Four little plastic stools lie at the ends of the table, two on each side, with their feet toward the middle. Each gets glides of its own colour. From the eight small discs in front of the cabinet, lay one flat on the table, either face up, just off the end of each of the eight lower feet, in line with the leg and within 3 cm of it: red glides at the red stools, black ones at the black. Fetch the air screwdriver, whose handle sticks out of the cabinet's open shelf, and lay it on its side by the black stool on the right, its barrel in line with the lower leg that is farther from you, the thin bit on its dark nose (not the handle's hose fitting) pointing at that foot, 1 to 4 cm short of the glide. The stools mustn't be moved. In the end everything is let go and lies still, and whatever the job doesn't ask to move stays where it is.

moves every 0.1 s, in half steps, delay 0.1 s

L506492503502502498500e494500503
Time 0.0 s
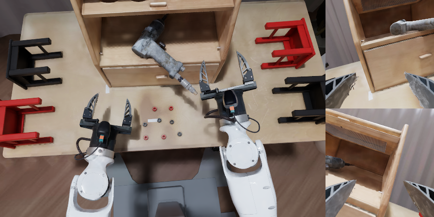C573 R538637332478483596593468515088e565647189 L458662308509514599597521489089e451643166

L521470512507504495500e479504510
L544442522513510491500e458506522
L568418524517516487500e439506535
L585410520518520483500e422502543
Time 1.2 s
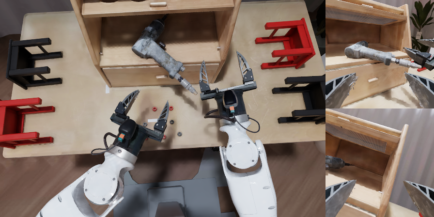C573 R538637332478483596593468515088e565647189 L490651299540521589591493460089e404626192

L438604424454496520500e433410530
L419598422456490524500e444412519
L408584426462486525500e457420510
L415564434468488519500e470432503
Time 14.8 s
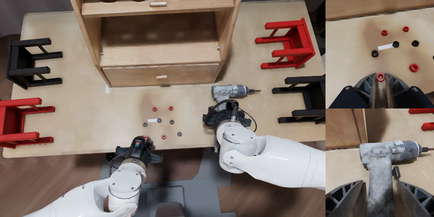C573 R552688309508576565600498491062e613606240 L481690281510575565599501484014e405628207

R494464501502496500500 L454464500502478498490
R487462493502490502500 L440472501500474498490
R477458486504486502500 L438476500500472500490
R464468479504484502500 L436482500502472500490
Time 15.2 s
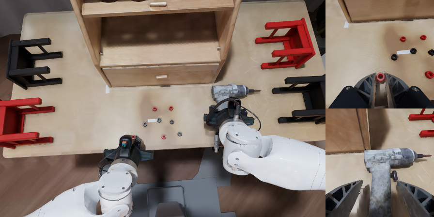C573 R550681308504575566600498496062e614603239 L470685281498575566600501502014e402625204

R454480472504484502500 L436486500502474498490
R451492468502484502500 L432490500500474500490
R447498467502482502500 L432490500502472500490
R447500469502482500500e490524497 L434492500502472500490
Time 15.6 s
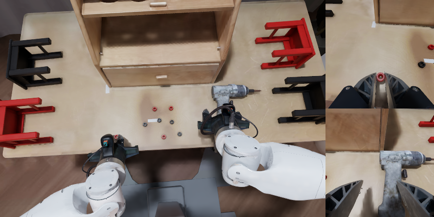C573 R541678303496573568600499507062e615604239 L456684281485575565598500522014e398621201

R447504469502482502500e490526497 L434494498500474500490
R447506469502484504500 L434492500500474500490
R447508469502482502500 L432494500502472500490
R447512465502482502471 L432494500502472500490
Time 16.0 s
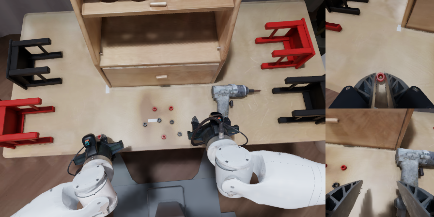C573 R531679298487571569598499519062e613608239 L442683280473575561592500540014e396617199

R451514466502482502471 L430496498500472502490
R453518464502482502482 L430496500500472502490
R453518464502482502500 L430500500502472500490
R459520464500488500500 L432504500502474500490
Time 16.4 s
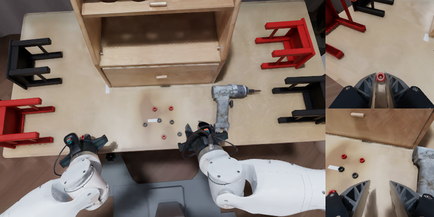C573 R522682291478569568595500531034e610612240 L428683280462575554582500558014e394614198

R466518471500492500500 L442506499500478502490
R476512480 L458504500500484502490e501502492
R483510484 L468506501500486500490e503504492
R483508488 L474508500500488500490
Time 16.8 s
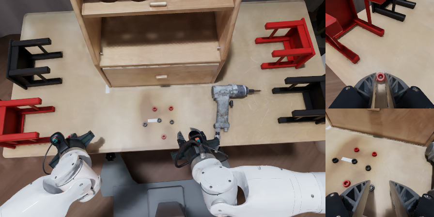C573 R517684287475569568594500534034e607615240 L419684280455575549574501568014e393613197

R485508489 L476506500502490500490
R489506491e493516491 L482506498500492500490
R493506493e497512490 L486504501
R494506495 L488502501500496500490
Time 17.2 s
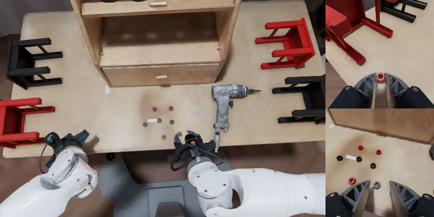C573 R515686285475569568594500535034e605618240 L415686279452575546570501571014e393613197

R492506497 L488502503502496500490
R492506497 L486504501502496500490
R492508495 L486506499500496500490
R496506498 L492502499
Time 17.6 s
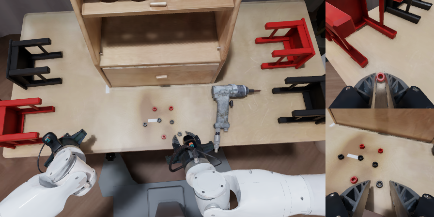C573 R513687285475569568594500534034e605619240 L412687279451575545568501573014e393613197

hold
hold
hold
R498510502 L488506501
R499522506500498500500 L478514500
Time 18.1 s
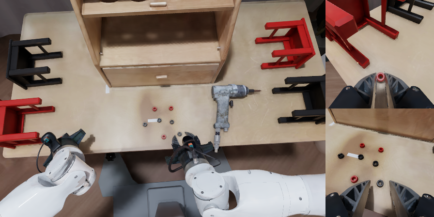C573 R513688285475569568594500534034e604620240 L412687279451575545568500573014e393612197

R501524506 L474518498502498500490
R501520506 L480516498
R498514502 L488514499
R498510500 L492510499
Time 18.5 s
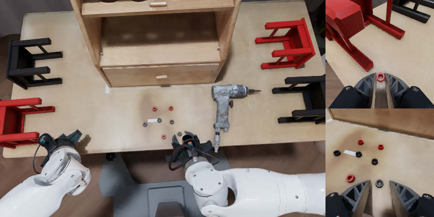C573 R513692286475569568594500535034e604620240 L407691279451574545567500574014e392611196

R498506500500498502475 L498506498500500500514
R500504500500498500475 L500502498500500500510
R506504501498500498486 L502500500500500500508
R504504498498502498495
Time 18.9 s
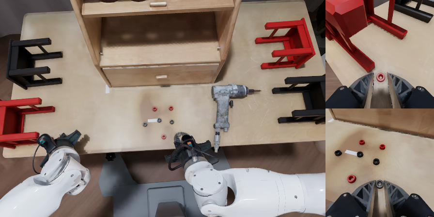C573 R513692286474569567593501536014e604621240 L407691279450574545567500574024e392611196

R504504498500502498495
R504504498500500500495
R508492499498502500490 L500490500
R512478499498506498490 L500478500
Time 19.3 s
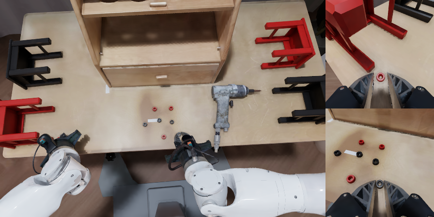C573 R514692286474570567594500535013e604620240 L407691279450574545567500574024e392611196

R524462500500514500504 L513470507500504500500
R532452501502522502500 L527470512502508500500
R544458498502526502490 L547474518502516500500
R547462496502524502490e518498474 L561478519502522500500
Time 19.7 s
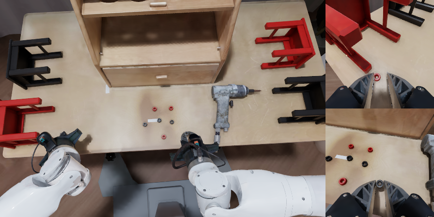C573 R521685286485569570598500521013e606619238 L411685281452574548571500570024e392611197

R554468497500524502504e521496470 L568488522502524498500
R554470499500526502500 L568494522502524498500
R556472499500526502490 L570498522502524500500
R554472501500524502490 L570498522502524500500
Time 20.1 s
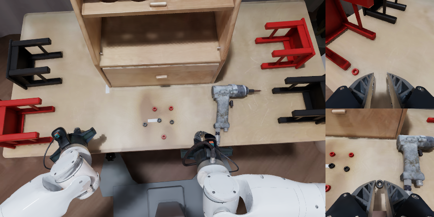C573 R533680285498570572600500504013e610617233 L425684285461573557582500557024e394615198

R558474501502524500504 L568498520500524498500
R558476503502524500500e516488475 L568498522502524500500
R558482503500524502490e518488474 L568496522502524500509
R560484505500526502490 L568500520500526500509
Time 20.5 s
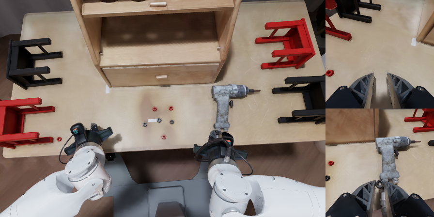C573 R546676286510570571599500486013e614613230 L439683290472572563591499541027e397620201

R562486507502524500504 L564498524502524500506
R559490509502524500500 L564498522502524500500
R561498511502524500490 L564496522502524500500
R561502515502522500490 L564496522502524500500
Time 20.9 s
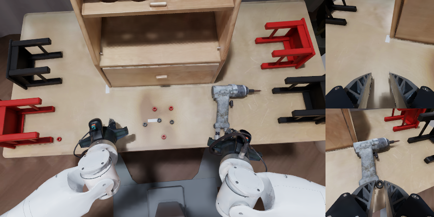C573 R558675287522570568595500469013e617609227 L452683294483571568597499524032e401624205

R563508518500522500504 L566498522502524500500
R561510519500522500500 L564498522502524500500
R558514521502522500490e505496486 L564498522502524500500
R556516521502522500490e503500488 L564500522502524500500
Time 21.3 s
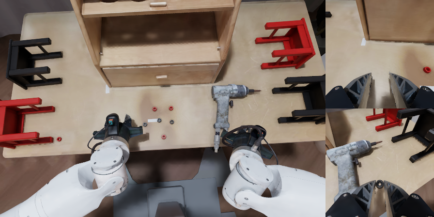C573 R570678290532570564589500455013e619606226 L466682299496570571600499507032e404627210

R559522519502522500504 L564504522502524500500
R558520521502522500500 L564506522502522502500
R553520519500520500490 L559508519500522502500
R545516518502516500490 L553510517500520500500
